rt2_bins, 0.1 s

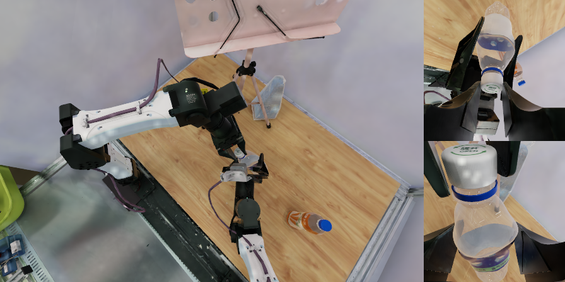R 353 5 161, 81 59 2, 50 -71 50, 69. L 313 39 240, 24 -45 -86, 82 -37 43, 29. Camera 151 -2 750, 24 23 -94, 69 -73 0

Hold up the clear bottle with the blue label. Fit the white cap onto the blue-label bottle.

0 128 128 128 128 128 127 170 128 128 127 136 114 101 255
